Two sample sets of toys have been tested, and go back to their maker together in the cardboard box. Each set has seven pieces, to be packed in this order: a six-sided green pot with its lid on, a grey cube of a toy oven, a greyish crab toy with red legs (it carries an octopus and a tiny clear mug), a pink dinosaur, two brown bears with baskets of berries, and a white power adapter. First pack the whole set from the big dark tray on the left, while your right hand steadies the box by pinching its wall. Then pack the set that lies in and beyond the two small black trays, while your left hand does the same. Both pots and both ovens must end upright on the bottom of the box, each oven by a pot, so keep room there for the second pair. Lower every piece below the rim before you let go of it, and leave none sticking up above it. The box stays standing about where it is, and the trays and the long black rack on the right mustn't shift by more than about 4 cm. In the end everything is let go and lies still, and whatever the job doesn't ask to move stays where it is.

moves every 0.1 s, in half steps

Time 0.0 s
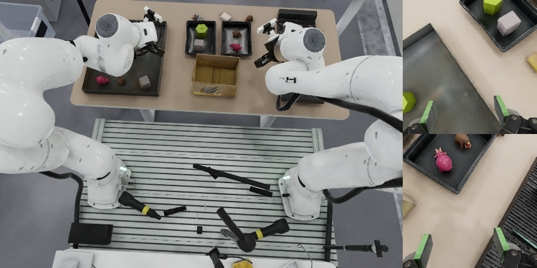C570 R567720418483585549582485555082e606609292 L451717427521586546583509445082e400608305

R492500500493514507495 L477510513493508507500
R484498498483528514495 L455520526484518512500
R473494501474540519489 L429528547475526518494
R472494502470550523493 L420532556471532522494
R469496502468552524488 L412536561468534524492
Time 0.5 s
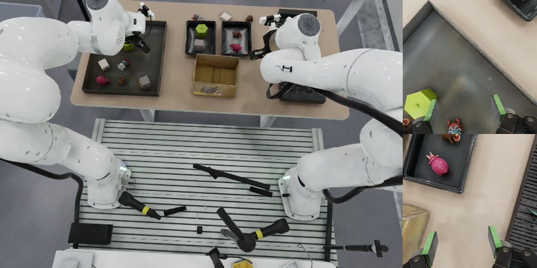C570 R562720417483591537597508524070e604609294 L434724435515596525567509427075e401609317

R467496500468552524493 L410536562468534524500
R467494500468552524485 L420532556471530522500
R467494500468552524490 L425528549474528519500
R467496500467552526485 L448518535483520514500
R467496500467552526493 L464512526487512510500
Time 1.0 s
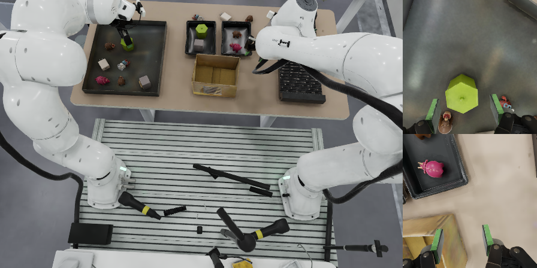C570 R553719416475595518590530468051e602609301 L416732447501600501547501412072e407615338

R469494502468552524486 L486504508494506505500
R467492500468552524492 L494498503
R467494500467552526487
R467494500468554527492
R469494502469554526495
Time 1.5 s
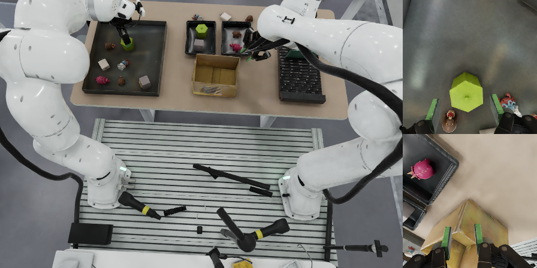C570 R545717416458591507553530420032e601610307 L415732448500600499545500411072e408616340

R467494500468552524500
R467494500468552524500
R467494503469552526500
R470494501471550525500
R470494501472546523500
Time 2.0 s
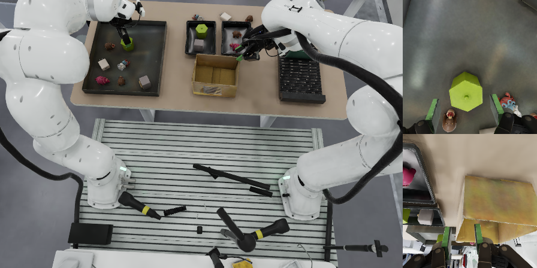C570 R537716416442582505507511401032e601610309 L415732448500600499545500411072e408615340

R479496501481534515500
R484498501488524511500
R492498500494512505500
hold
hold
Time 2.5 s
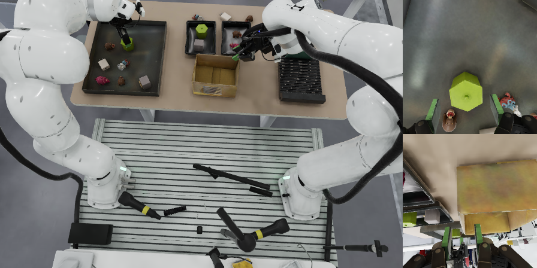C570 R533715416437577508488500401032e601610309 L415732448499600500545500411072e408615340

hold
R493518501 L501514499
R486536502501502499500 L504530499
R486542502 L503532500
R491532503 L504524504
R500510503501502501468 L503508503500498497465
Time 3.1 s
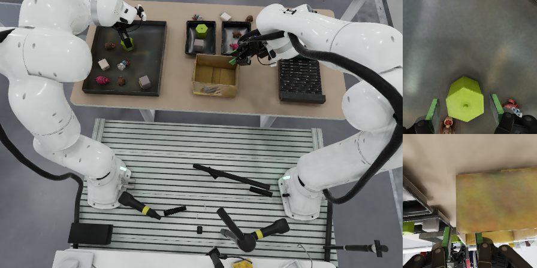C570 R531722416437577509487501401031e600611313 L415737448499600500546500411071e409616341

R501504501501502501468 L501504501500498497465
R500500500500500500471 L501502501501500499467
R499498499500500500481 L501502501500502500476
R500498500500500500491 L503502500500502500484
L500502500500500500488
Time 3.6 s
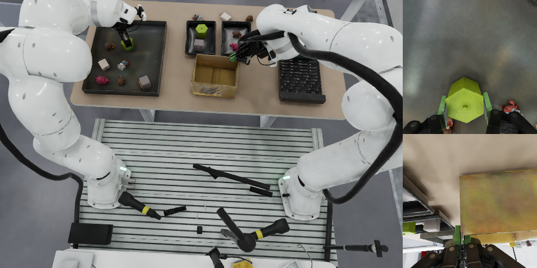C570 R531722416437577510486501401004e600611313 L415737448500600500546500411049e408616341

L500502500500500500488
L500502500500500500488
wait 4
L500484500
L500466500
L500444500
L499432499
L499460499
L499486499
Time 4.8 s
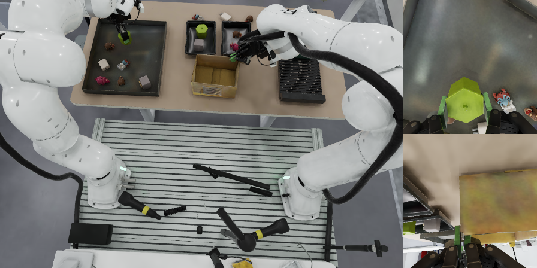C570 R531722416437577510486501401004e600611313 L415727448500600500546500411049e407614337

hold
L500498503
L500494503
L500494503
L500496500
